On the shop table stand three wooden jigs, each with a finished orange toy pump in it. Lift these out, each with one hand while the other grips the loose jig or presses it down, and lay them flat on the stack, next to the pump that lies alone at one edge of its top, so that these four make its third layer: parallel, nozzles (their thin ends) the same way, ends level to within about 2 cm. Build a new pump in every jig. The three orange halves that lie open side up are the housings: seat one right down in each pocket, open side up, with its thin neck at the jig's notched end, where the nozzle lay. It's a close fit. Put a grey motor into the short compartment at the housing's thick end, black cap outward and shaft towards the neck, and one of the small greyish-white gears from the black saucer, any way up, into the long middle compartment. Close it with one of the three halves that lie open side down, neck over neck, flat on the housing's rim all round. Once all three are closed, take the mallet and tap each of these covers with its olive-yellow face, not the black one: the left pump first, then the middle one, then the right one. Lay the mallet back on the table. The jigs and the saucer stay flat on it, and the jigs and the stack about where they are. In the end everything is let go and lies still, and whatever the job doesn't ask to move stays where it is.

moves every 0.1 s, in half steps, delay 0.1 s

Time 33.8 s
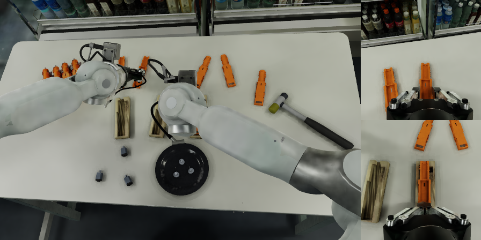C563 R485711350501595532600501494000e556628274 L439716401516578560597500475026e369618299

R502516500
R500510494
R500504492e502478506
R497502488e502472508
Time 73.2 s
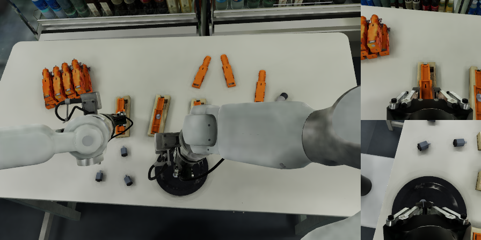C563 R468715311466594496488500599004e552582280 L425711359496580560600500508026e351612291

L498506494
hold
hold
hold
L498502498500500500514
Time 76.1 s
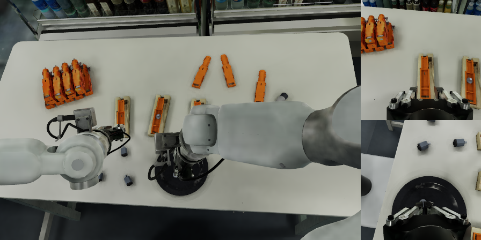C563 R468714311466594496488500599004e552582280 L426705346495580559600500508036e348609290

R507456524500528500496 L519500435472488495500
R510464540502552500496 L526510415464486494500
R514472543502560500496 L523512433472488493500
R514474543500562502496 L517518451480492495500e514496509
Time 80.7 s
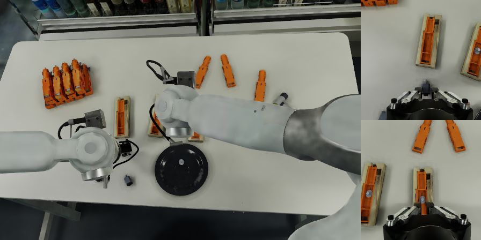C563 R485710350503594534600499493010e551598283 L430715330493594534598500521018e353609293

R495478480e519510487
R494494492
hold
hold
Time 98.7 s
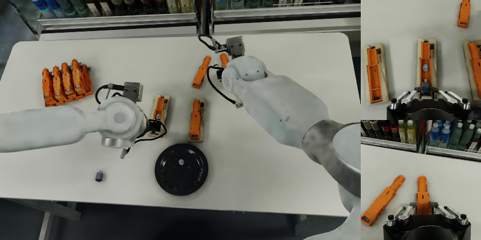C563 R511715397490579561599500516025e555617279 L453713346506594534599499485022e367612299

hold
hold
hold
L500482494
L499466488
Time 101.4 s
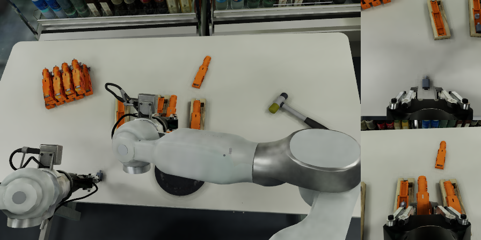C563 R465706354510579560599499485025e542627284 L412708308503594535600500491033e327605270

R489506489e492496506
Re500492504
hold
hold
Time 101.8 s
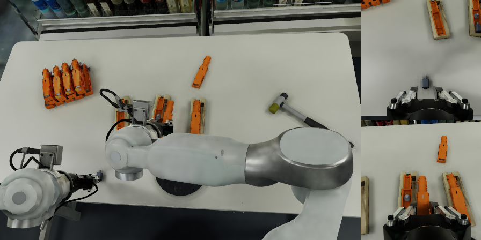C563 R463708351511580560599499484025e539628286 L412708308503594535600500491033e327605271

hold
R481502517504500500490 L501518512
R464502534508500500490 L503536524
R462510534508500498490 L497542520
R471518528506502498490 L496538508
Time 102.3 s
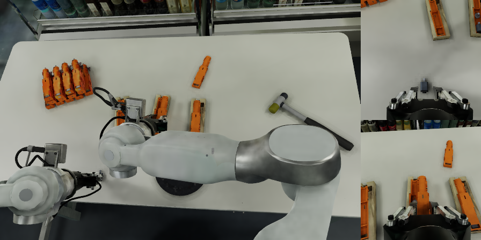C563 R458707356510577563599500484025e535628288 L413712311504593535600500491033e328607272

R487520515e475492513 L496522500
R498516504e489484511 L498508500
R506508504 L500500502500500500475
R500506502 L500500502500500500475
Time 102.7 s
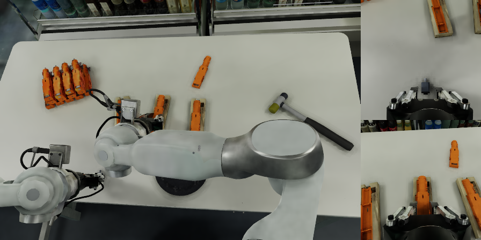C563 R456711358511576564599499483025e531628290 L412716311503594535600500491029e329608273

R500508500 L500500502500500500484
R500506500 L498500502500500500492
R500506498e494482508 L500500502500500500492
R500506498e494478508 L500500500500500500492
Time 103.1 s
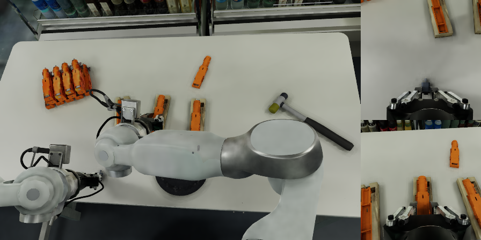C563 R455712358511576564599500483025e530627290 L412716311503594535600500491018e329608273

R502500502492498500514
R502500502486498501505
R500494508492500500500
R496496506
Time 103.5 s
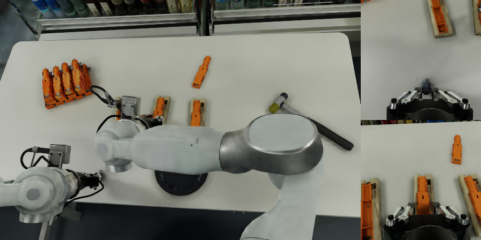C563 R455712358510580560599499484031e530624291 L413716311503594535600500491018e329608273

R494498502
R492500500e488484509
R496500498e490480509
R498498498
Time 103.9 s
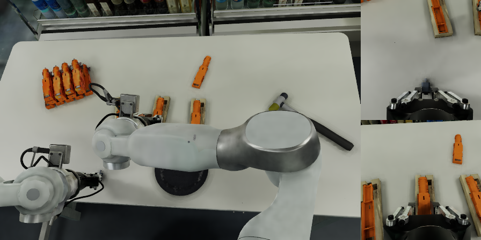C563 R454712358510580559599499484030e529623292 L413716311503594535600500491018e329608273

hold
hold
R502500500500500500505
R506500500500500500505
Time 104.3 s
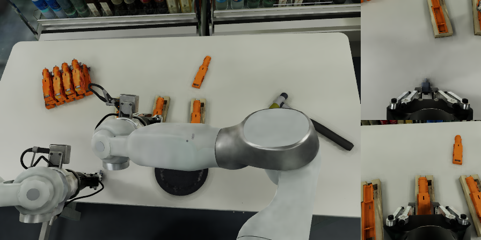C563 R454712358510580559599499484030e528621292 L413716311503594535600500491018e329608273

R506484492
R503470486e506470504
R492464460e504468506
R489464438
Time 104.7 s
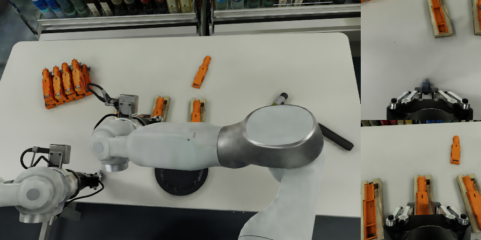C563 R454708355511580559599499484034e529619293 L413716311503594535600500491018e329608273

R487476437
R492482452
R499490478e496478504
R500498494e496482504
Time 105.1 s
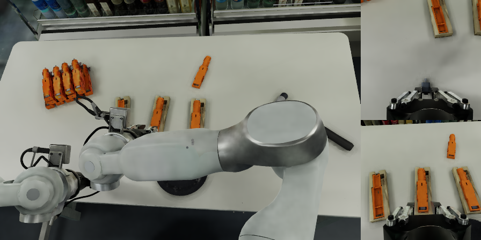C563 R452703344510580559599499484034e529616293 L413716311503594535600500491018e329608273

R502498504
hold
hold
R513496485498490500495 L502476504
R526492469496478500495 L502454508
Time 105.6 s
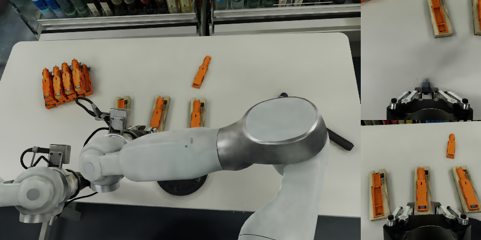C563 R452703344509580559599499486034e532613292 L412715311503594534600500491018e329608274

R555490441494460498486 L527444555502492500490
R568490418490446499489e633440429 L547448596502484500490
R579508408488442499493e637448407 L559468625506482498490
R575522410488442499500 L555490627504482500490
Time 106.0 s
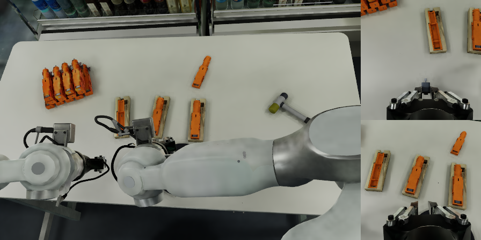C563 R463702332491583555598499518021e551606282 L419707322501594534600500498018e335606280

R564530425490458497500 L539506596502484502490
R547522447494472498500 L528508571502488500490e546522532
R523512475496486500500 L512508531e521518513
R512506493 L503502510
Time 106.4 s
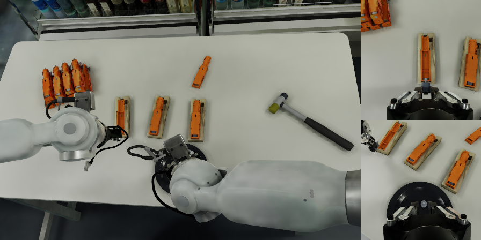C563 R473707319477586545589500545020e568600267 L426707340498594535600500507018e346608289

hold
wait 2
R495516510 L499504520
R489534521 L498506540
R493540516 L496516534
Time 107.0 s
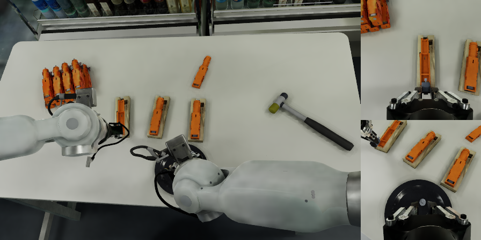C563 R473709320477586545589500546020e568601267 L427708342498594535600500507018e347609290

R498538508 L497524518
R502524500 L500526504
R502510498 L500524500
R500502500500500500479 L500514500
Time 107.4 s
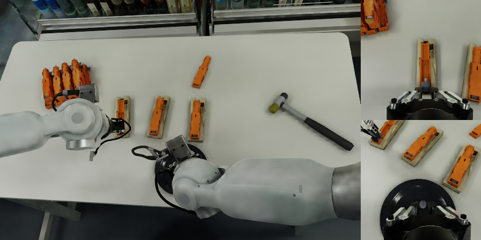C563 R473714321477586545589500546020e566604270 L426712346498594535600499508018e349610290

R500502500500500500479 L500506500
R500502500500500500489 L500500500
hold
hold
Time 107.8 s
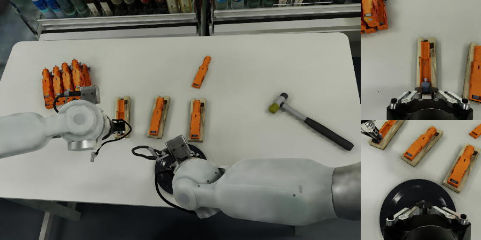C563 R473714322477586545589500546004e566604270 L426713346498594535600500508018e349611290

hold
L500500500500502500514
L500500500500502500510
L500500500500500500506
hold
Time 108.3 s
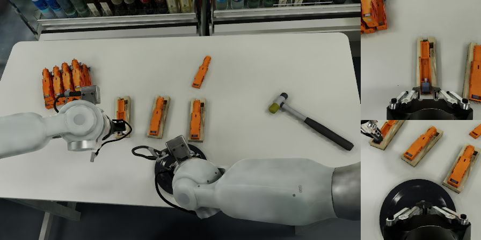C563 R473714322477586545589500546004e566604270 L426713346498594535600500507026e349611290

hold
hold
L500482494
L499466488
L503458480
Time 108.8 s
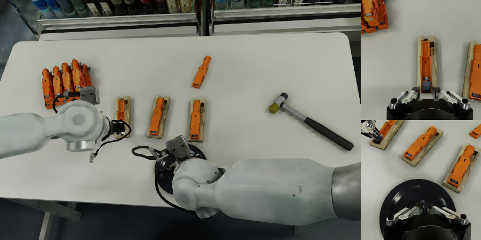C563 R473714322477586545589500546004e566604270 L426711345498594534600500507026e348610290

L507462472
L505478482
L504492496
hold
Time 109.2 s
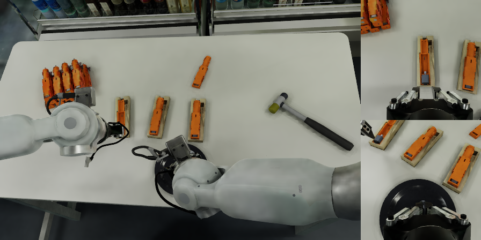C563 R472714322477586545589500546004e566604270 L427706341498594535600499507026e346608289

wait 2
R498478500 L480490505502504500500
R494458502 L460480506504508500500
R456446534502504500496 L429466512508512500500
R423446564502506500496 L406458511510518499500
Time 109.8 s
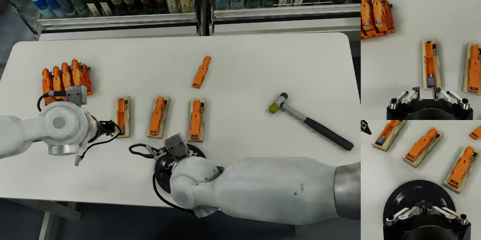C563 R471711322478587544589500545004e564603271 L421703342500593537600499503026e340606284

R398450581504504502496e422512570 L387458514510520499500
R398458589504506500496e415522566 L380462512510520499500
R392482584502508502496 L374478513512520499500e417494376
R392494586502508502496 L372492513512522497500e431500375
